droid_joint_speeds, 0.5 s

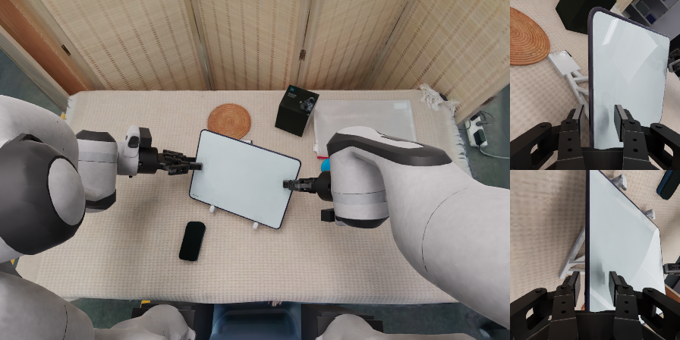R joints 17 -6 -5 -159 93 145 53, 394 -92 129, 27 64 -72, -26 77 59, 32. L joints 1 20 17 -138 -75 108 69, 455 196 105, 16 -87 -46, -67 -44 60, 32. Camera 134 -11 867, 37 3 -93, 4 -100 -2

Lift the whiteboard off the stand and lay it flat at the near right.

[-0.01, 0.00, 0.01, 0.00, 0.00, 0.00, 0.00, 0.62, -0.02, 0.00, 0.01, -0.01, -0.01, 0.01, 0.00, 0.63]
